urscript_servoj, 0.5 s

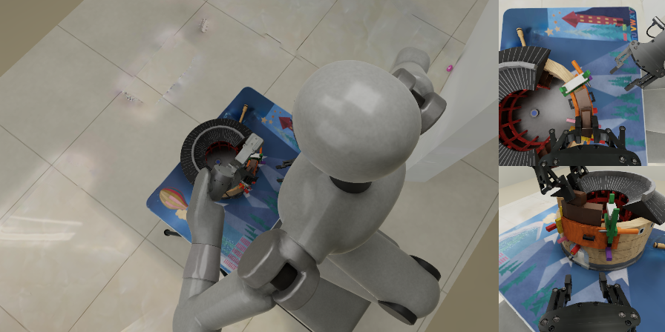R joints 11 43 -108 -78 24 -46 -45, 179 -90 89, 71 62 -34, 66 -75 0, 40. L joints -23 36 65 -108 -2 46 -41, 261 -4 173, 2 -51 -86, -100 -6 1, 14. Camera 14 285 1431, 19 -23 -95, -78 -63 0
servoj([0.1874, 0.7476, -1.8878, -1.3551, 0.4144, -0.8059, -0.7866]) # right
rq_move(110) # right
servoj([-0.4012, 0.6362, 1.1327, -1.8896, -0.0336, 0.8047, -0.7218]) # left
rq_move(203) # left

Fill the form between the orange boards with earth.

rq_move(109) # right
servoj([-0.3969, 0.6356, 1.1293, -1.8673, -0.0377, 0.7820, -0.7222]) # left
rq_move(255) # left
